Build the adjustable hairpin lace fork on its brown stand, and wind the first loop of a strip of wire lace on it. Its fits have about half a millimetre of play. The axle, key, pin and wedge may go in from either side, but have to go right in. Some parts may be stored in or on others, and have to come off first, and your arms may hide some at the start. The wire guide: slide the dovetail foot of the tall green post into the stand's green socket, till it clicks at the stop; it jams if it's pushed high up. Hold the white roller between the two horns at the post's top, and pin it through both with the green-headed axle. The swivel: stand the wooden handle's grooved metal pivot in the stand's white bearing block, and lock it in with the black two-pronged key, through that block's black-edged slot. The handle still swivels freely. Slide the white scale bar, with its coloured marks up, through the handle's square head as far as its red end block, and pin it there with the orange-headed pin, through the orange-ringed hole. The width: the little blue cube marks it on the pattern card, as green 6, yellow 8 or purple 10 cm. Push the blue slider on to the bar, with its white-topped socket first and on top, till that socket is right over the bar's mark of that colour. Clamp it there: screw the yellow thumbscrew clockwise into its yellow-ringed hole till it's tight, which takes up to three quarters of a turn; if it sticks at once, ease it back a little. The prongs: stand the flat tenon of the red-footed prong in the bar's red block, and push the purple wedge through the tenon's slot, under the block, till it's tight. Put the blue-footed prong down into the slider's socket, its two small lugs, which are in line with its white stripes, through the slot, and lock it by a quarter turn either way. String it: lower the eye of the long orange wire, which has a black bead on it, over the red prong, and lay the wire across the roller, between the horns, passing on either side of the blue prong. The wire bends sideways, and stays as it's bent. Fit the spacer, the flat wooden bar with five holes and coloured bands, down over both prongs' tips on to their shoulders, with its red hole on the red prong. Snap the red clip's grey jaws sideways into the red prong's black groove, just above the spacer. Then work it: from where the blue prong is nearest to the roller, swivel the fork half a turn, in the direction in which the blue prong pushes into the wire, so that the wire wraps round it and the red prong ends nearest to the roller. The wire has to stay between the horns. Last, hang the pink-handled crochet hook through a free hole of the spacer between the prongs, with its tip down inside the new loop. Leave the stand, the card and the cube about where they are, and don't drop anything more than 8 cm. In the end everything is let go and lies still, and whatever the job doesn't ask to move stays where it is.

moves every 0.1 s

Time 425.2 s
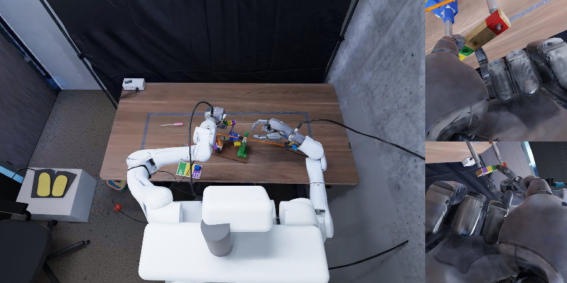C561 R546750400409541489521521405025e606766295 L510763422510599508477494597019e419735353

L499506500
L499507500
L499508500
L499507500e503513493
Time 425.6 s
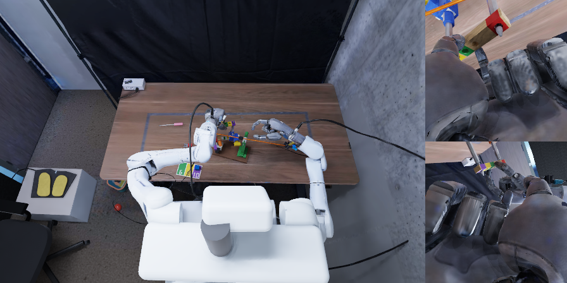C561 R546750400409541489521521405025e606766295 L510765422510599509477494597019e419737351

L499507500e503514492
L500509498
L500507498
L500502499
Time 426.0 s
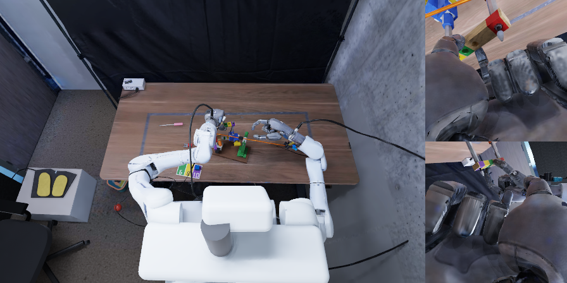C561 R546750400409541489521521405025e606766295 L510767422510599509477494597019e420740349

L500502499
L500502499
L500502499
L500502499
L500502499
L500502499
L500502499
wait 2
R511494502 L500501499499500501523
R521488504500500498500 L500500499499500501523
R508484513500502490513 L500487500500500501516
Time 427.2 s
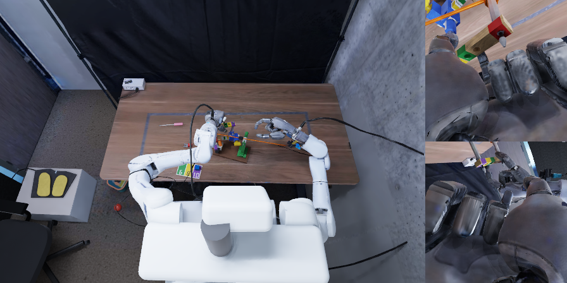C561 R549748402410543489521519404028e608765297 L510769421509599505477497597035e420739350

R489483519500504484513 L499469503e502488510
R477484515501503484507 L494457506503502503500e498478514
R474490512501502485500 L489456506502503507500
R476495509501501487500 L485458508503502508500
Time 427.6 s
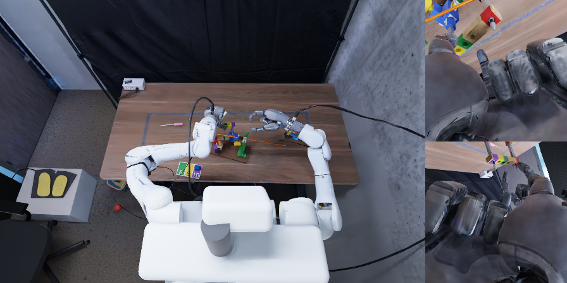C561 R542745408421561493519514403037e613760302 L507759420503600502480498598036e418730355

R476496509501501488500 L473467511505502508500
R476498511500502487500 L464478510505503509500
R477497510501501488500 L463490507503502508500
R476498509501501488500 L466502506502501508500
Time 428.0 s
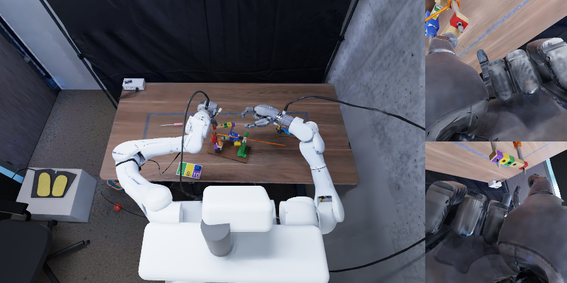C561 R534745413433574496518511402037e616757310 L496754422491599505485493599036e410719354

R476501510500502487500 L467511505502502508500e477489484
R475501509500501488500 L469518503500502508500e478489484
R475502509501501488500 L469519504501502509500
R476504509500501487500e500483534 L472520505502502509500
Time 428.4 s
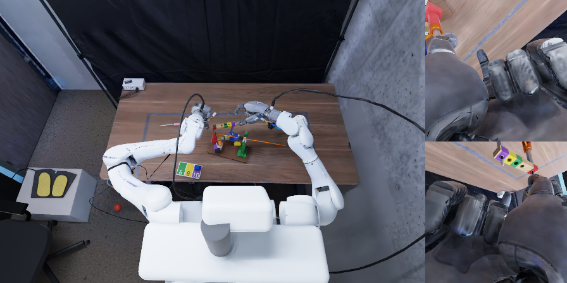C561 R526747418447584498515507401037e616753321 L485762422480598506490492599036e403717348

R476504508500500487500e498482535 L474524503501502508500
R478507508501501487500 L476527503500502508500
R477511508500501487500 L476528503500502509500e492496492
R478512506499501488500 L478528502500502509500e494496495
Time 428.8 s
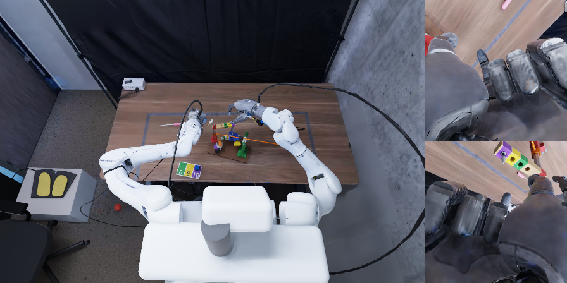C561 R519751422463593499513504401037e613747333 L477775422469595505494493600036e400718344

R482515504500500491500 L480526504501502509500
R486519501500500494500 L481526506502502508500
R490521500499500495500 L483528503500503508500
R494512499 L483531501500503509500
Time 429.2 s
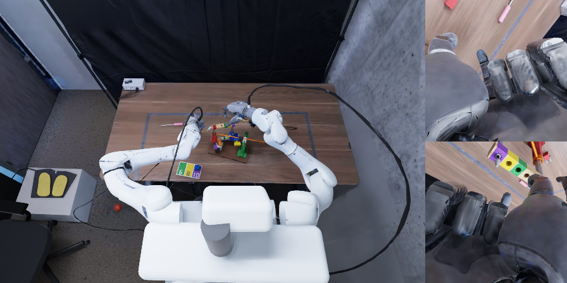C561 R514757423471596499513503401037e610746338 L470786423458590506499493600036e399719343

R498504500 L484531503501503509500
L487532501500502508500
Re504495501 L491532501500503508500
Re505495501 L493530502500503508500
